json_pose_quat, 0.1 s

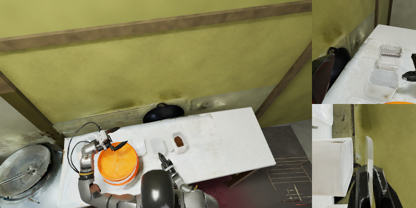R 276 -19 131, 89 46 -2, 2 0 100, 4. L 320 167 331, 46 -88 -10, -89 -46 -2, 81. Camera -100 7 1187, 57 -2 -82, -7 -100 -2
{"right": {"position": [0.276, -0.019, 0.131], "rotation": [0.362, 0.372, 0.608, 0.600], "gripper": 0.004}, "left": {"position": [0.320, 0.167, 0.331], "rotation": [0.342, 0.630, -0.393, 0.576], "gripper": 0.081}}

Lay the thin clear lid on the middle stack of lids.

{"right": {"position": [0.276, -0.019, 0.124], "rotation": [0.362, 0.373, 0.607, 0.601], "gripper": 0.000}, "left": {"position": [0.320, 0.167, 0.332], "gripper": 0.082}}
